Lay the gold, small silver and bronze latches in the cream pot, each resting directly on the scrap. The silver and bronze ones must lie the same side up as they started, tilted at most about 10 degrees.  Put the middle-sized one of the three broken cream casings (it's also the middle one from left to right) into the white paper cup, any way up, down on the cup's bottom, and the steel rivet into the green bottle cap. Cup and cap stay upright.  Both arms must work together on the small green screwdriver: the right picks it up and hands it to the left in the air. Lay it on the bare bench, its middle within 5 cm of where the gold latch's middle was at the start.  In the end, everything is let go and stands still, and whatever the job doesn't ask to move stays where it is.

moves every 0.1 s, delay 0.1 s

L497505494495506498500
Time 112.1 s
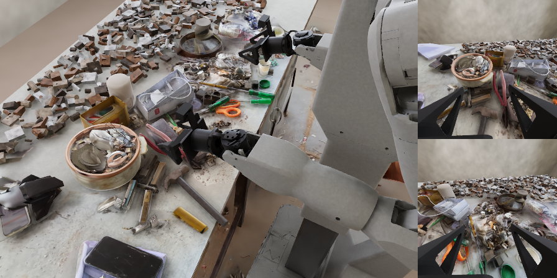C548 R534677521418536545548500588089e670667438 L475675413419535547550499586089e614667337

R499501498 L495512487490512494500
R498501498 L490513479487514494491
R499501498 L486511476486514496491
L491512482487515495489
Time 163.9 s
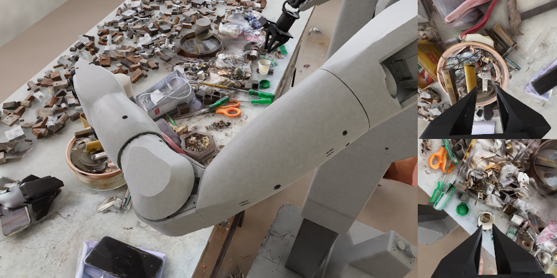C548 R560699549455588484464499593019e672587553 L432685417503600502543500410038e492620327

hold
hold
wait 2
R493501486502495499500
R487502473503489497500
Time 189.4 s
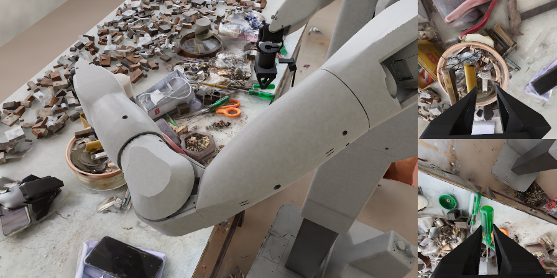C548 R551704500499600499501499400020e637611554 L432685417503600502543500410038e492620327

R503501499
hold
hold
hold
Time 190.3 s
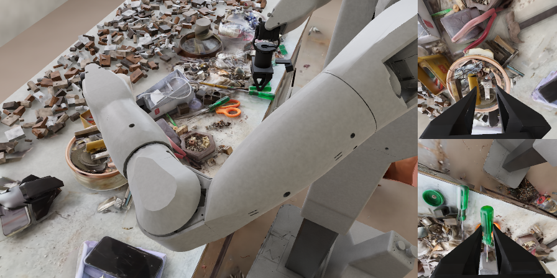C548 R546701493497599489497488401020e635612554 L439685419503599513535511407038e495619320

R486495481491504502490 L520495504509507500500
R484495480492504502490e487500500 L521499499508506500500
R482493473488504502490e486501500 L524498504511508501500
R483492481491503502490 L522498504509507500500
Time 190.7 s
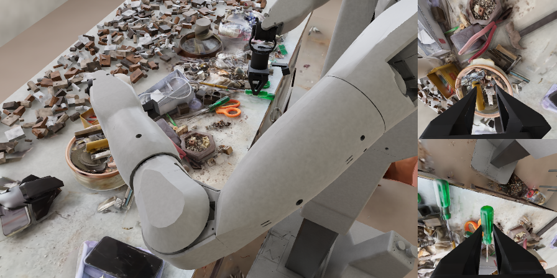C548 R542700484494597475492474404020e632613554 L447683422504596528526526407038e498618313

R478490483492504504490 L521500499508507500500
R479491476489505503490 L523497504512508501500
R486495481491503502490 L519496503509507501500
R485495478491503502490 L521499500508507500500
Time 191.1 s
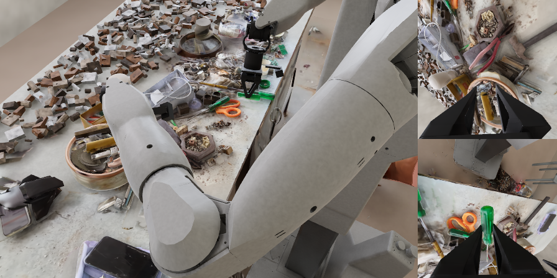C548 R534696477489592463488461409020e628615553 L456682424508591542515540410038e502617306

R482493473488505502490 L524497503511508501500
R486495480491504501490 L521497503509506500500
R485494478491503502490 L520500499508507500505
R482493474488504503490e488505496 L523497504512509501505
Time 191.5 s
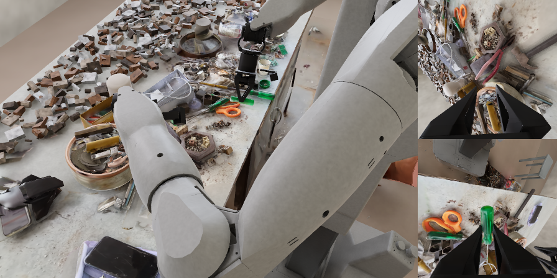C548 R528693467484585451485448416020e625618551 L465681426512584553506553415039e505616300

R486495480491504502490e489502498 L518497503508506501500
R485495479491503502490 L522500500507506500500
R479490476488505503490 L526497504512509500500
R483492481491504502490 L521497503509507500500
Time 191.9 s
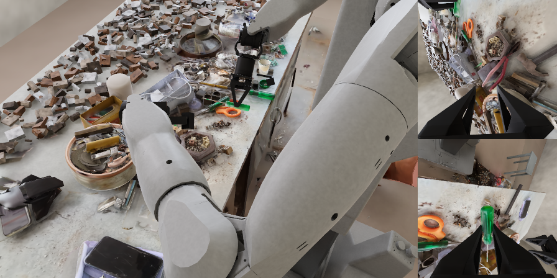C548 R521690459478576439482435426020e621620550 L474678429518574565496567426042e508615297

R486495478491503501490 L521501500507506500500
R484494473488504502490 L525498505511509501500
R486496480491504502490 L520497503509507501500
R487495480492503502490 L519500501507506500500
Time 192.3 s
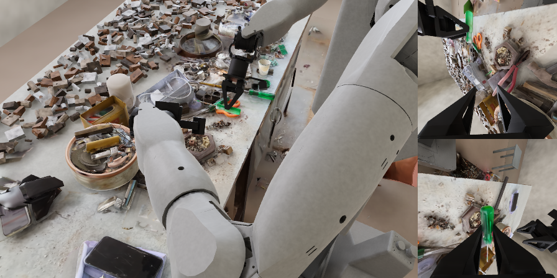C548 R515688451473567431481426435020e618624547 L483678430524566571488575435042e511615294

R486494480491503501490 L519498503509506500500
R485494479490504502490 L520498504509507500500
R491497486494502501490 L514500501504504500500
R494498488495502501490 L510500501504503500500
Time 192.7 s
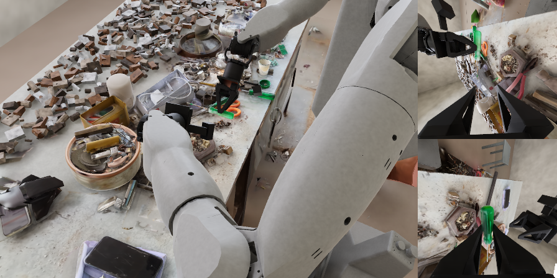C548 R511686445469559426480419444020e615627545 L489677431529558576484581444042e513616292

R494497490495502501490 L510497503505504500500
R493497490495502501490 L510499502504504500500
R494498490496501500490 L509500502503503500500
R494497491496501500490 L507499502504502501500
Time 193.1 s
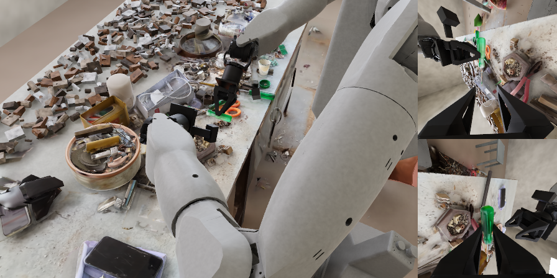C548 R509685441467555423480416449020e614629543 L492677431532554578482584449042e513616292

R493497492496502501490 L507499502503502501500
R494498492497502501490 L507499502503502500500
R495499493497501500490 L507498502503502500500
R496499495 L505499501e496495500
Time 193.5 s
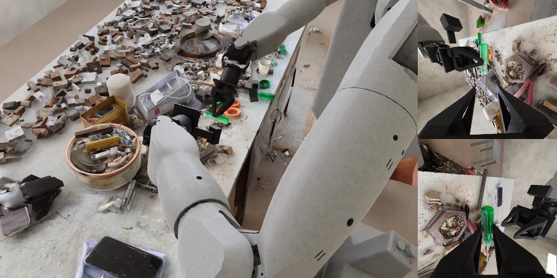C548 R507684439466552422480414452020e613631542 L494676432533551579480586453042e514617292

R497499497 L503499501e496495501
R499499498 L500497502
L494494502
L497497501
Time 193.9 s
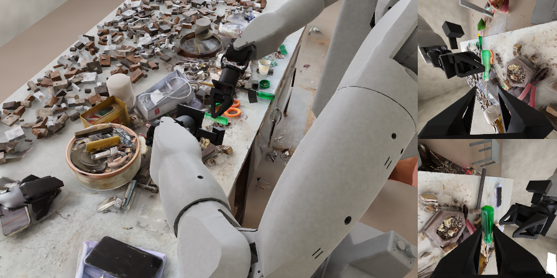C548 R506684438465551421479414453020e613631541 L496677432536551579480586454042e513616292

L499499501
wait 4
L502504508
L505509516
L507512520
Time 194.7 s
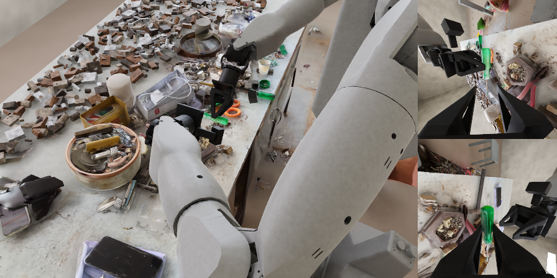C548 R506684438465551421479414454020e613631541 L496677434534551579479586453042e513617293

L509511519
L508511514
L504507507
L502506506
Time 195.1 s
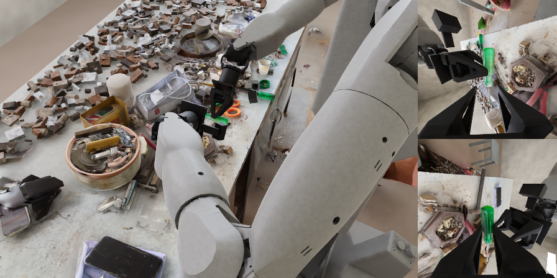C548 R506684438465551421479414454020e613631541 L499680440535550579480587454042e512622297

L502506506e495501506
L503508506e494501507
L503504508
L501502509
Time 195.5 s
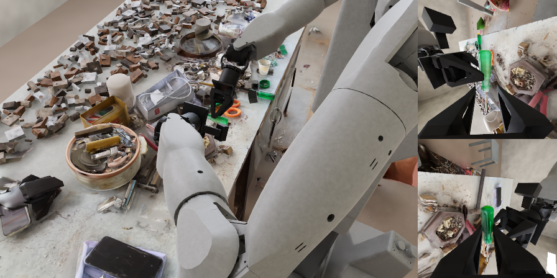C548 R506684438465551421479414454020e613631541 L500683441535551579480586454042e511623299

L502504508
L502504505
L502503502500501500460
L501503501500501500460
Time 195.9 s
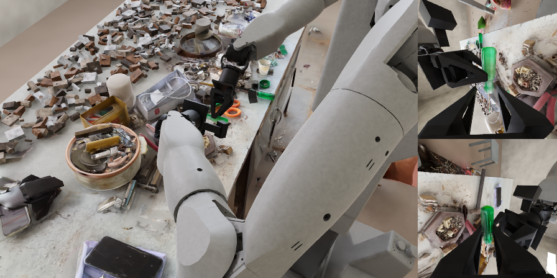C548 R506684438465550421479414454020e612631541 L499683443535550579479586454035e511624301

L501502500500500500472
L502500501501500499481
L502500501501500499481
L502500501501500499481
L502500502
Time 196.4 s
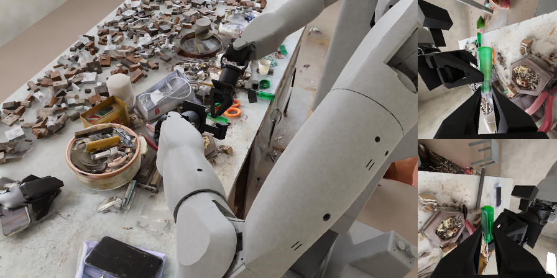C548 R506684438465551421480414454020e612631541 L499684443535551579479586454020e511624301

L501499501
hold
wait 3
R500500500500501501530
R500500500500501501530
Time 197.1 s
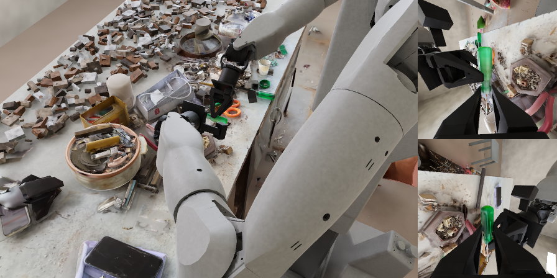C548 R506684438465550421479414454022e613632541 L499684443535550579479587454020e511624301

R500500501500500500527
R501501501501499500507 L499503499
L499503499
L499502499
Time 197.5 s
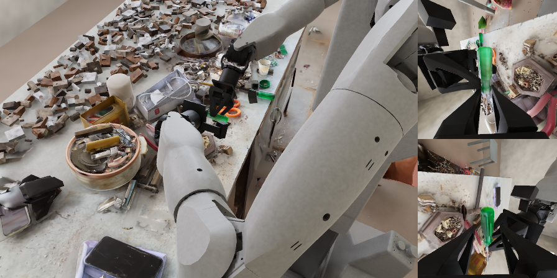C548 R506683438465549421480413455049e613631541 L499683444535549580480587455020e511624301

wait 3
R505492512 L496500488499500501490
R510485524 L491499477498500501490
R511485527 L490499475
R509486533 L489505471492498502490
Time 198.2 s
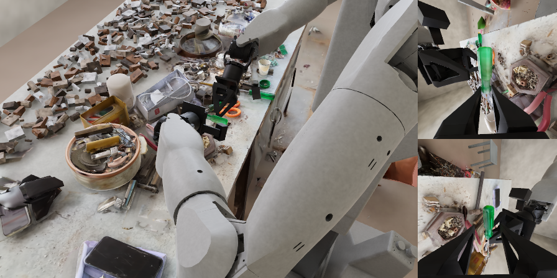C548 R509680443465550421480413454049e617628544 L498683438535551579479586453020e511622298

R512486532 L491510470488496503490
R513486527 L494508474489497503490
R512489531 L495508475490497503490
R512491534 L494511472488496503490
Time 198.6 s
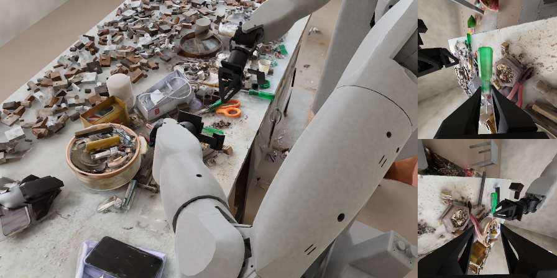C548 R514676454465550421480413454049e625622549 L495687428530564571477577440020e512616293

R514492536 L495510472488496503490
R514492538 L494510471488497504490
R514492537 L493510472488497504490
R514492536 L494510473488496503490
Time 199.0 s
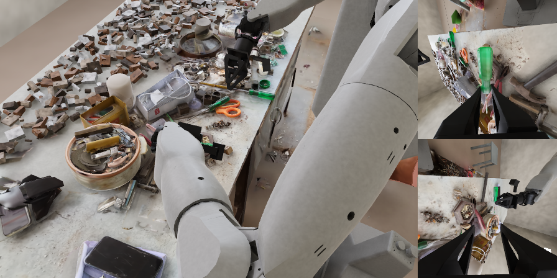C548 R519673467465550420480413455049e633616553 L493692417523577560477564426020e513611289

R508495523 L493511470487496503490
R503498510 L493513466485496504490
L494509473489497503490
R500498498 L494509474489497503490
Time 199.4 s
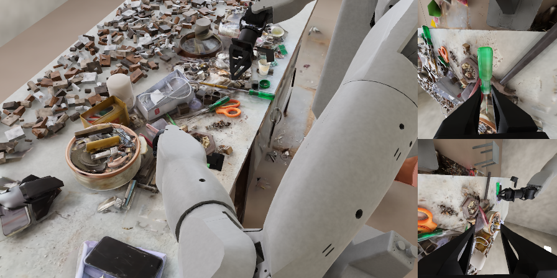C548 R521672474464551421479414454049e638612554 L491697407517587547478549416020e514608286

R500498498 L494511470487496504490
R499498499 L495510475489496503490
L496510473489496503490
Re497493503 L494512469486496504490
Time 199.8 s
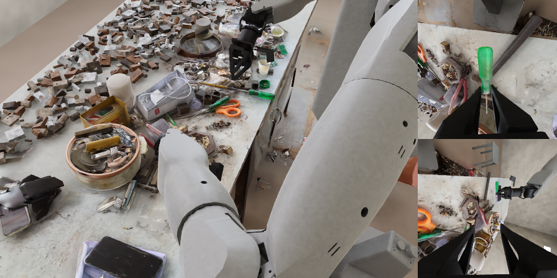C548 R521672473465550421480414454049e637612554 L488701397511594533480534408020e515606285

Re496492504 L496511473488497503490
R498499502 L495510474489497503490
R497498502 L493513470486496504490
R501502500 L495511474489497503490
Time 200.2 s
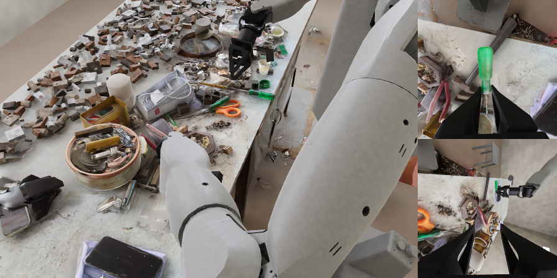C548 R521671473465550421481413454049e636610555 L486705386505599516483517403020e515605284

R503503499 L496516478490497502490
R502502500 L495519479490497503490
L497517483492498502490
Re497493503 L503517495
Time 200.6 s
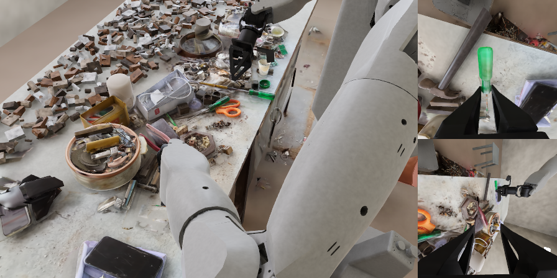C548 R521671473465550421480413454049e636610555 L483712376499600500487500401020e515607285

Re496493503 L502517499
R499498501 L500518499
R497497501 L501516498
L501513499
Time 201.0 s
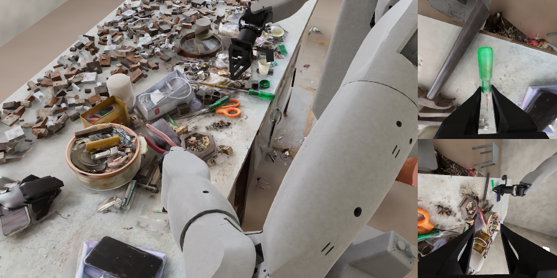C548 R520670473465550421481413454049e635609556 L484718376500600500487500401020e515609286

R502503499 L501509499
L501508499
L501508500
L501509500
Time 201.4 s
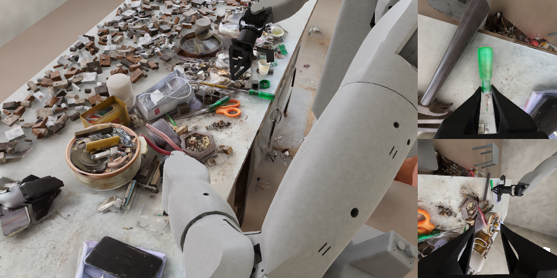C548 R521671473465550421480414454049e635609556 L484720375500600500487500401020e515611287

L501509500
L501507500
L501504499
L501502500
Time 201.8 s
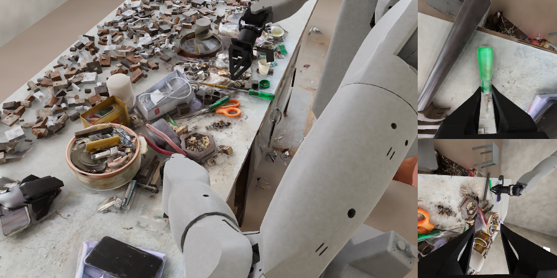C548 R521671473465550421480413454049e635608556 L484723375500600500487500401020e515612288

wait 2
L501501499500500500523
L501501500500500500523
L501501499500500500520
hold
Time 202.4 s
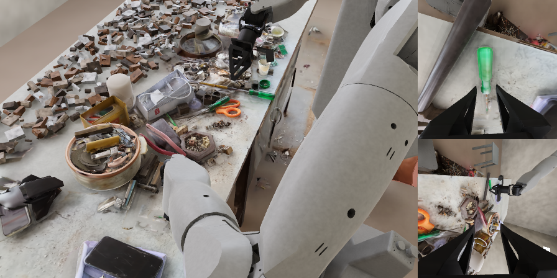C548 R521671473465550421480413454049e635608556 L484723375500600500487500401040e516613288

hold
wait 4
L500487500
L500475500
L500463500
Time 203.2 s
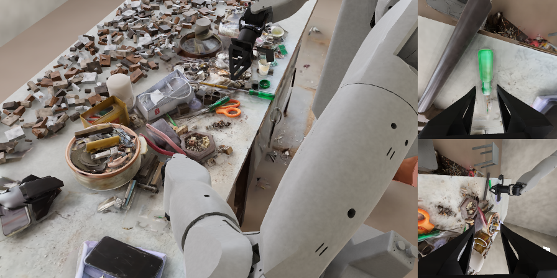C548 R521671473465550421480413454049e635608556 L487721376502600500487500401041e516610287

L493456498
L492451499
L495451500
L497451500
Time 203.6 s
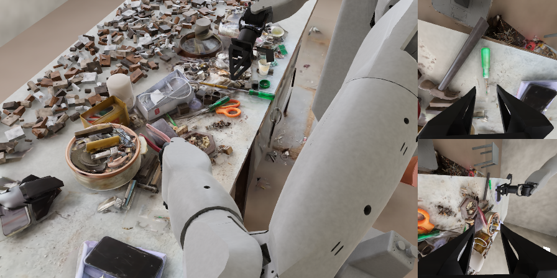C548 R521671473465550421480413454049e635608556 L485706376501600500488500401041e516603283

L498451500
L497469499
L496487499
L497498499
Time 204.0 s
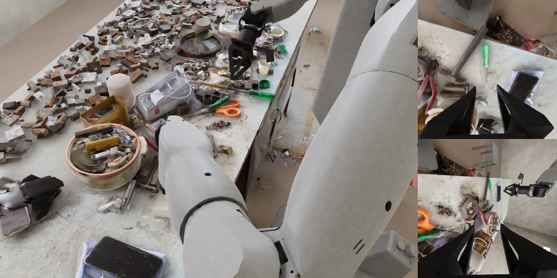C548 R521671473465550421480413454049e635608556 L484691376500600500488500401041e516596280

hold
hold
hold
hold
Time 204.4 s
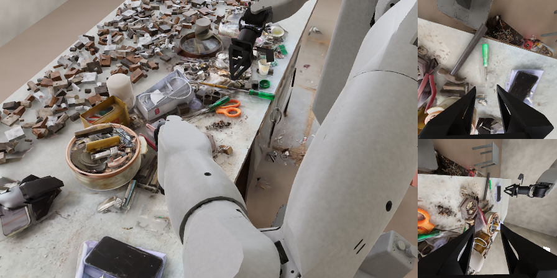C548 R521671473465550421480413454049e635608556 L484691375499600500488500401041e516595280

hold
hold
hold
hold
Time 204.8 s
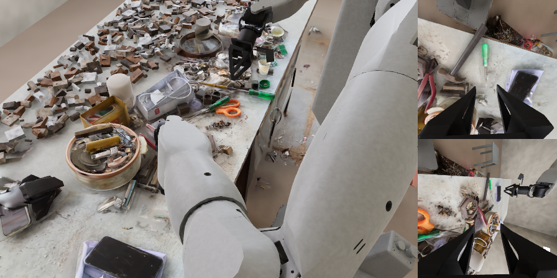C548 R521671473465550421480413454049e635608556 L484691375499600500488500401041e516595280

hold
hold
hold
hold
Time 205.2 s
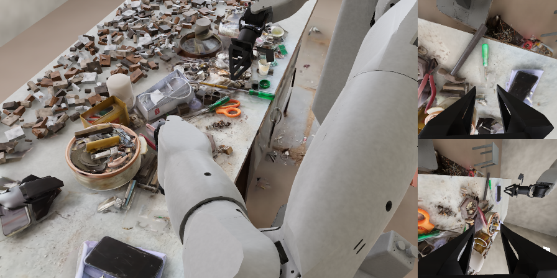C548 R521671473465550421480413454049e635608556 L484691375499600500488500401041e516595280

done
